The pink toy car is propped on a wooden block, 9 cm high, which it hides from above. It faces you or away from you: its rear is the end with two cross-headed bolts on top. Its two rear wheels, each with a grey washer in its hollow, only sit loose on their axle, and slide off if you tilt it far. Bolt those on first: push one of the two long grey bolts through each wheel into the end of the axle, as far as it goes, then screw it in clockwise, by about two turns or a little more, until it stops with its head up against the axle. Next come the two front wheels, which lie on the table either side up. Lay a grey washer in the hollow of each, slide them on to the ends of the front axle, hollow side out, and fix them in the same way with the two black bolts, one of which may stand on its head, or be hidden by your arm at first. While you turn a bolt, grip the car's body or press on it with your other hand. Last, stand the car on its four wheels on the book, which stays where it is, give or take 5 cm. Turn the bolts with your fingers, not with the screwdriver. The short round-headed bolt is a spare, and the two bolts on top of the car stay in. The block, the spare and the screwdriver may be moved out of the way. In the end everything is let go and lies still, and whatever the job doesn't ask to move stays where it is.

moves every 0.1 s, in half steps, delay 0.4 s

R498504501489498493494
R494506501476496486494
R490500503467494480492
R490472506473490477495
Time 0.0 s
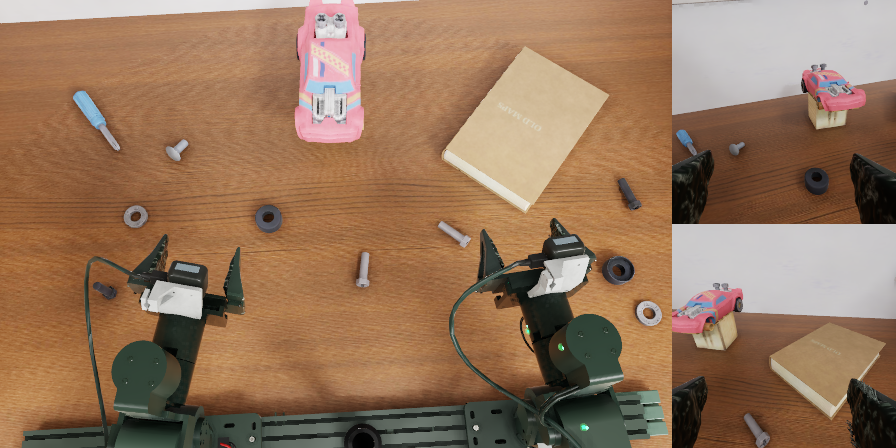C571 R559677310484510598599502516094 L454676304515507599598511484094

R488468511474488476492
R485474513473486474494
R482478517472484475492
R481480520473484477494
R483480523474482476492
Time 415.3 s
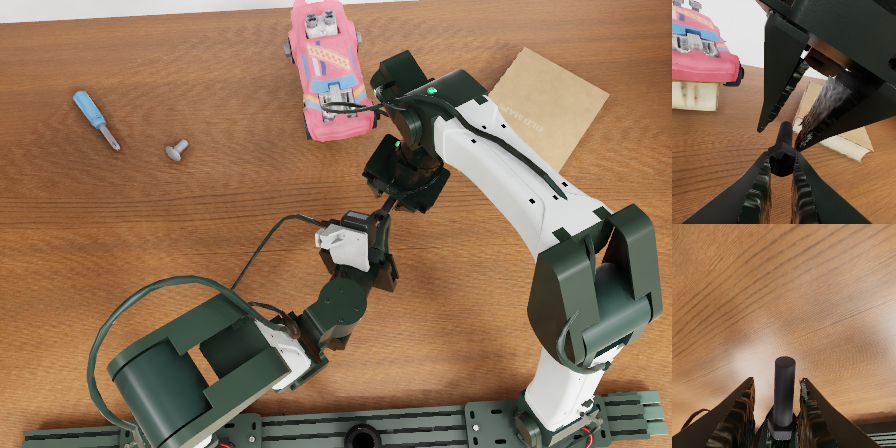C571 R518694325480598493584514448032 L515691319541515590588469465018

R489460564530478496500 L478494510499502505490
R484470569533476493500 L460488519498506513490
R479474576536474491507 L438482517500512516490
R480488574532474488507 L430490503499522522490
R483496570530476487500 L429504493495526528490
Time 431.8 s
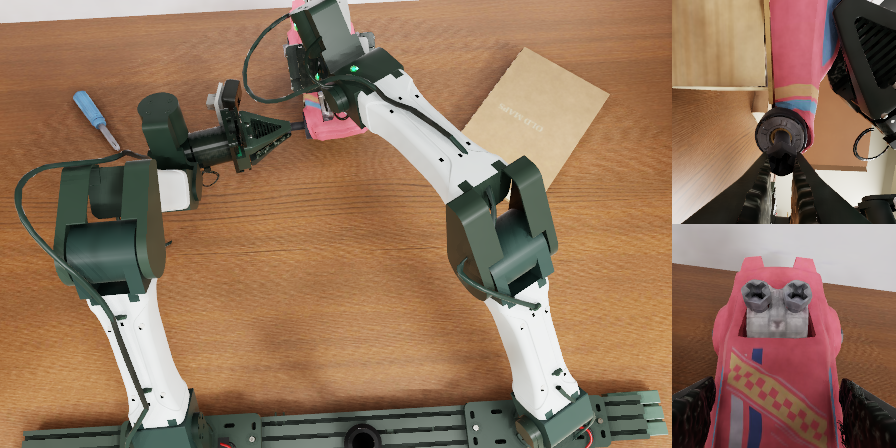C571 R495687386488569571598499518083 L480696357596506529507400498018

R500522493494500497490 L517506502495504499500
R500522493494500497490 L515506503493508495500
R499522494494500497490 L514506504492512493500
R499522494494500497490 L514504504491514492500
R499522494495500499490 L512502505489516493500
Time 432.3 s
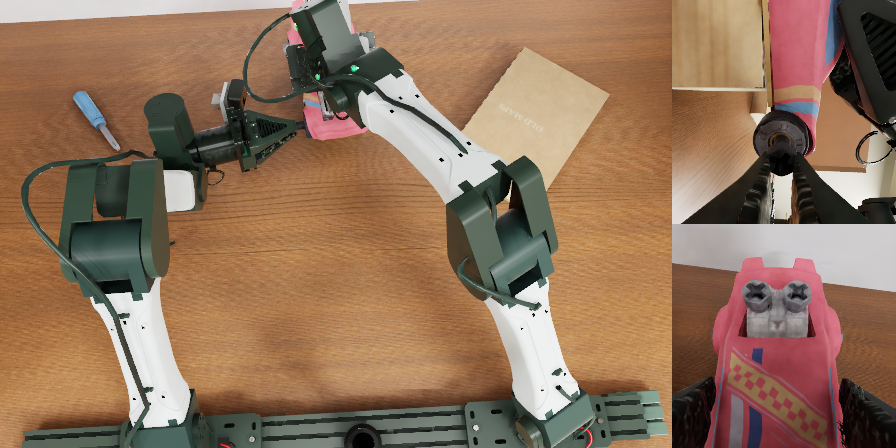C571 R495687386488569571598499518083 L482696358596506529506400499018

R499522494495500499490 L512500505489516493500
R499522494495500499490 L510500506493512495500
R499522494495500499490 L509500504494508497500
R499522494495500499490 L507498505539506508500
R499522494495500499490 L507498505586506517500
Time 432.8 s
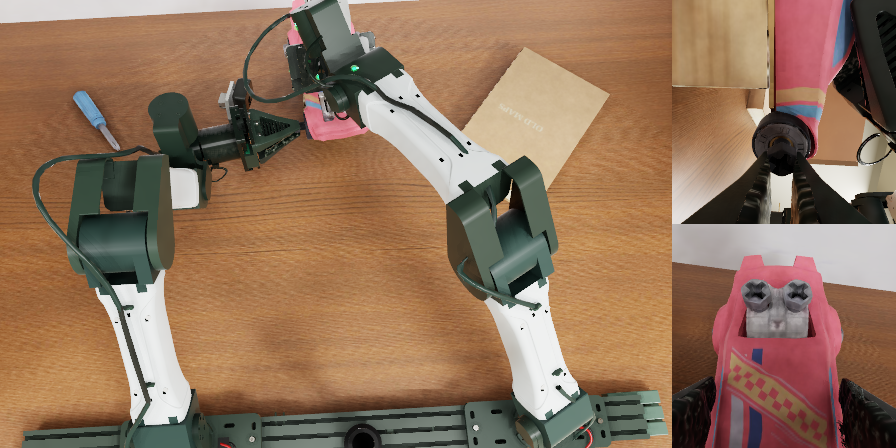C571 R495687386488569571598499518083 L483697358597502523502400503019

R499520494 L507498505625506525500
R499520494 L505498504646506529500
R499520494 L506498506656506530500
R499520494 L506496506661506532500
R499520494 L505496504663506531500
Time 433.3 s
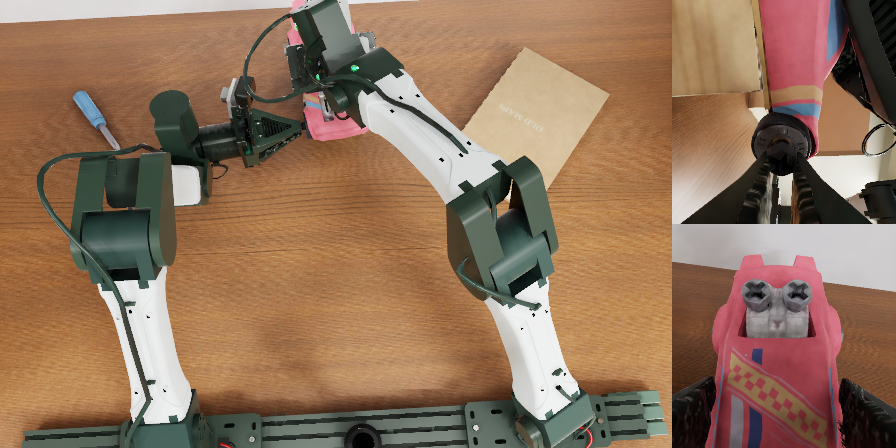C571 R495687386488569571598499518083 L483697358598502520507403477019

R499520494 L505494504666506531500
R499520494 L505494504664506532500
R499520494 L505494504664506532500
R499522494 L504492502666508531500
R499522494 L504492502664508532500
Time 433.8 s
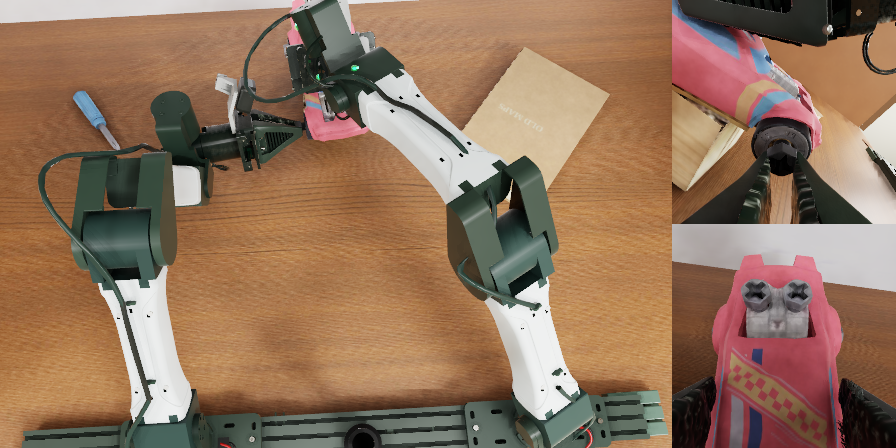C571 R495687386488570571598499518083 L484697358598502520519453414019

R499522494 L504492500664508532500
R500522496 L504492500664508532500
R500522496 L503494498664510532500
R499520494 L503494498664510532500
R500520496 L505494497620510523500
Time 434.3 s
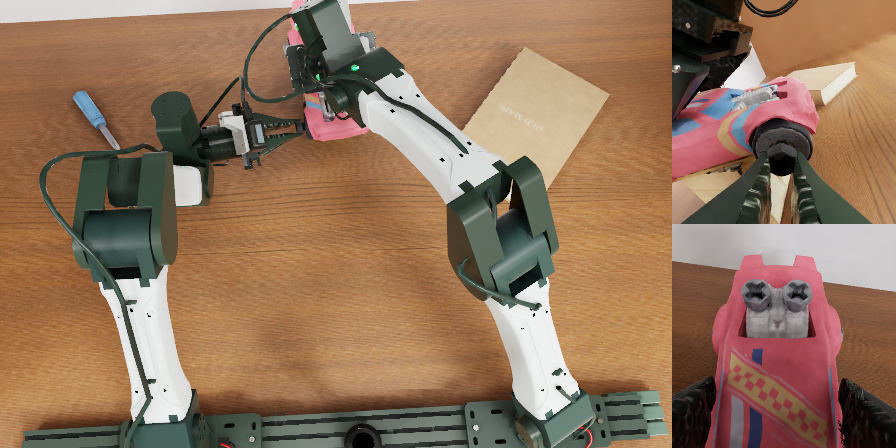C571 R495687386488570571598499518083 L484698358598503521518547414019

R500520496 L504496495572508514500
R500522496 L504496495536506507516
R498520497 L504498495518506503516
R497520495 L493498500508504502509
R498520497 L481498507504498500500
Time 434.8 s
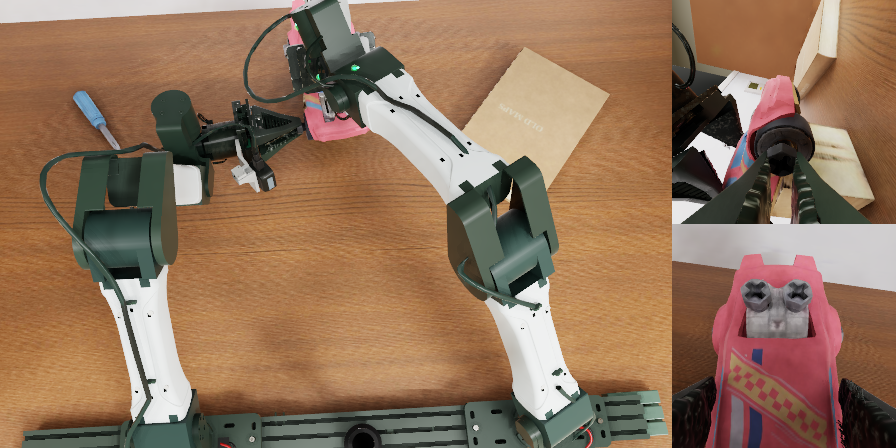C571 R495687386488570571598499518083 L484697359598503522501599483019

R498520497 L473496509504496500500
R498520497 L471498510497494499500
R498520497 L473504509493494500500
R498520497 L475504510450494490500
R500520496 L483502507408494481500
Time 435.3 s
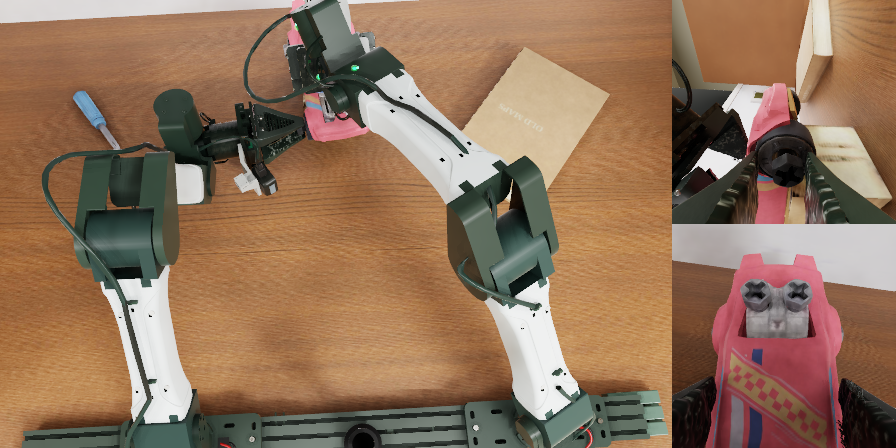C571 R495687386488570571598499518083 L485697358598502519498600497034

R498520497 L485502506371494473500
R498520497 L485502506353494469500
R498520497 L483500507342494466500
R500520496 L483500507339494466500
R498520497 L485500506337494465500
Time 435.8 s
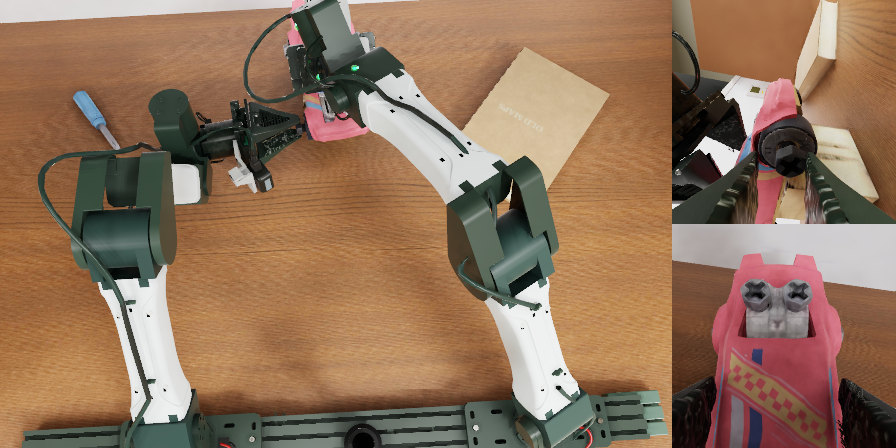C571 R495687386488570571598499518083 L483697358598502520503597475034

R498520497 L483500507337494465500
R498520497 L484500509337494465500
R498520497 L484500509337494465500
R498520497 L484500509337494465500
R498520497 L483500507337494465500
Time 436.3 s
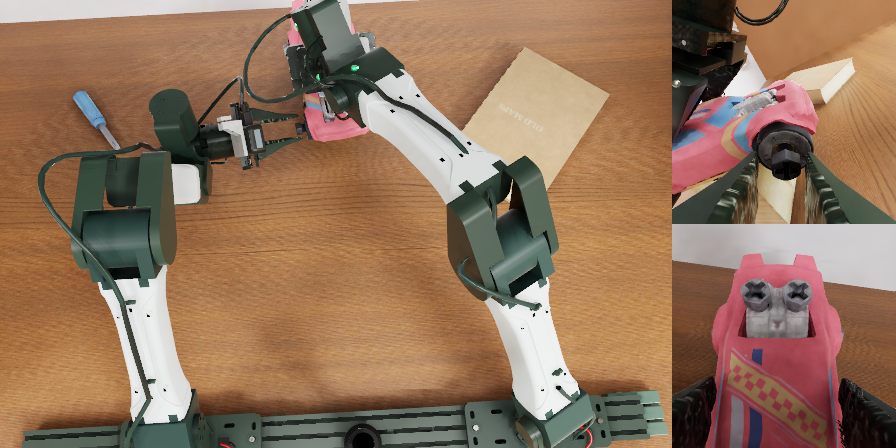C571 R495687386488570571598499518083 L483697358598502519517538409034

R498520497 L483500507337494465500
R500520496 L485500506337494465500
R500520496 L483502507338494467500
R498520497 L485502506338494467500
R498520497 L490500506384496475500
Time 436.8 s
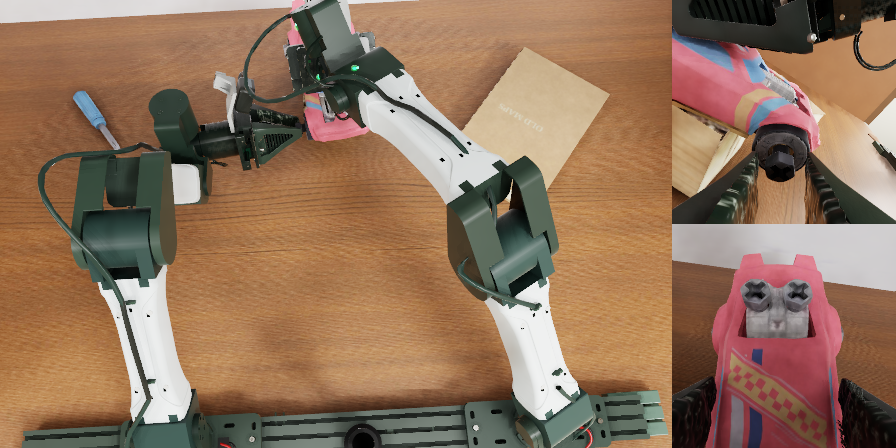C571 R495687386488570571598499518083 L483696358598502519517443419034

R498520497 L494496506429496485500
R498520497 L499500503458498492500
R498520497 L504502502477500497500
R498520497 L505500501487500498500
R498520497 L505500501493500500500
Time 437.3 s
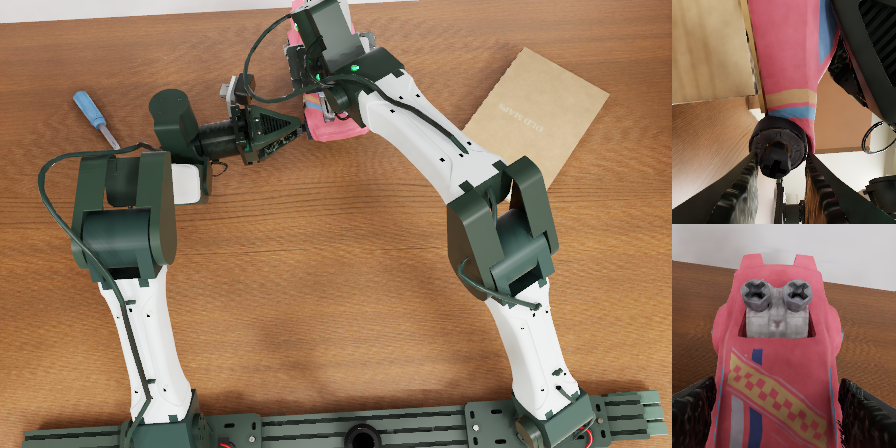C571 R495687386488570571598499518083 L483696358598501520503400491034

R498520497 L504498502
R498520497 L498498504
R498520497 L496498505
R498520497 L496498505
R498520497 L496498505
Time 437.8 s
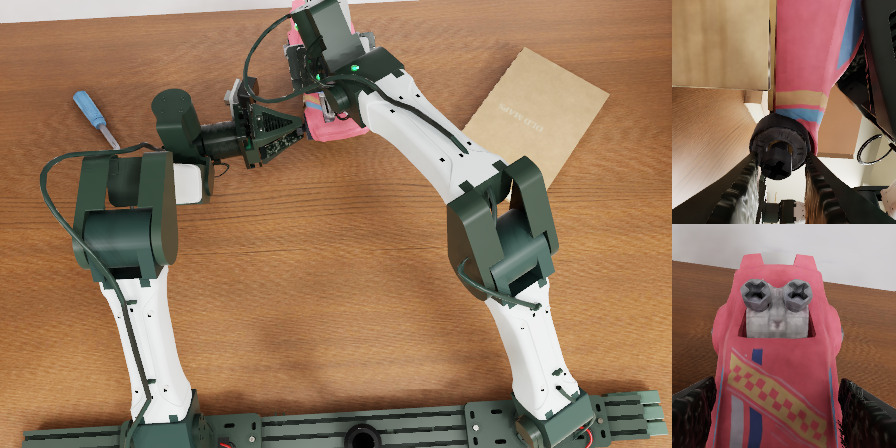C571 R495687386488570571598499518083 L484697358598502519501400503034

R498520497 L496496505
R498520497 L496496505
R498520497 L496494505
R498520497 L496494505
R498520497 L496494505
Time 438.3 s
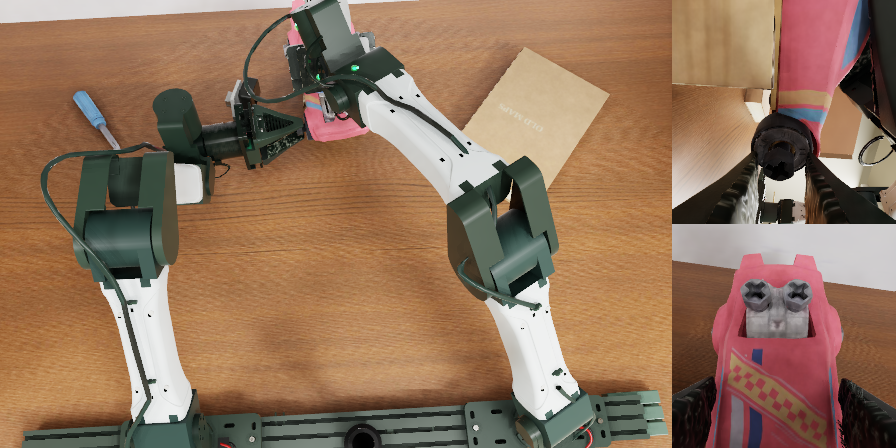C571 R495687386488570571598499518083 L484697358598502519501400505034

R498520497 L498494504
R500520496 L499494503
R498520497 L498496504495498499500
R498520497 L497498506490496499500
R498520497 L497498506492498498500
R498520497 L498498504
R498520497 L501498502499498498480
